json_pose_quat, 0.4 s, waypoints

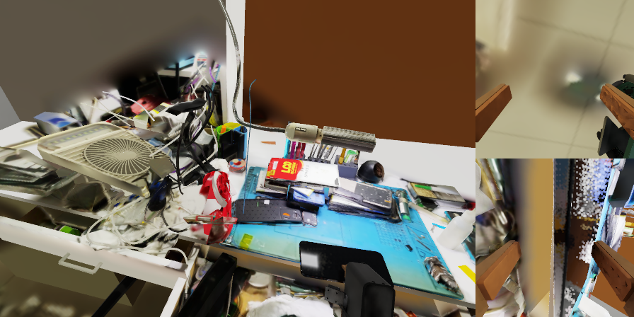R 625 -237 9, 79 -13 -60, 59 -11 80, 55. L 237 419 -384, 15 0 -99, 2 -100 0, 72. Base. Camera 367 1 529, 82 0 -57, 0 -100 0
{"right": {"position": [0.625, -0.237, 0.009], "rotation": [0.340, 0.685, 0.576, 0.289], "gripper": 0.055}, "left": {"position": [0.237, 0.419, -0.384], "rotation": [0.001, -0.997, -0.011, -0.075], "gripper": 0.072}, "base": [0.000, 0.000, 0.000]}

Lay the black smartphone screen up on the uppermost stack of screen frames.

{"right": {"position": [0.639, -0.241, 0.018], "rotation": [0.411, 0.653, 0.538, 0.341], "gripper": 0.035}}
